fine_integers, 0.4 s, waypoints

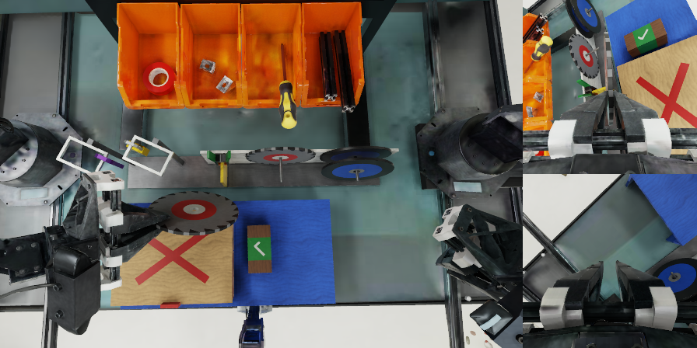R -211 -283 241, -20 17 -96, 65 76 0, 17. L -139 132 235, 19 -75 -64, -88 16 -44, 5. Camera -147 -6 682, 16 -2 -99, -2 -100 2
-21092,-28331,24076,-10066,-27066,-1327,1685,-13939,13222,23456,14725,-21455,11451,478

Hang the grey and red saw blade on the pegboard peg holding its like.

-21104,-28323,24093,-10080,-27069,-1324,1748,-8909,-2456,22340,18802,-18670,5865,0
